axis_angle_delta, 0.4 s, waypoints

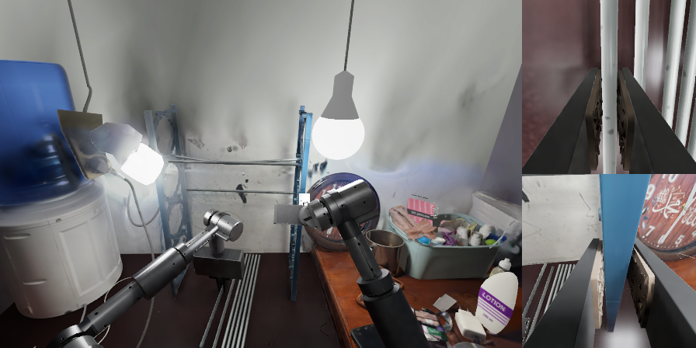R 683 -107 316, 86 -5 -50, -7 -100 -2, 14. L 706 130 30, 17 -2 -98, -13 -99 0, 8. Base. Camera 68 0 673, 94 1 -35, 1 -100 1

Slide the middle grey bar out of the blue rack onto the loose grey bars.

right position: 0.0 0.0 0.0; rotation: -0.73 0.09 0.68 0.1; gripper: 1.0
left position: 0.0 0.0 -0.5; rotation: 0.23 0.42 0.88 0.4; gripper: 0.3
base: 0.0 0.0 0.0
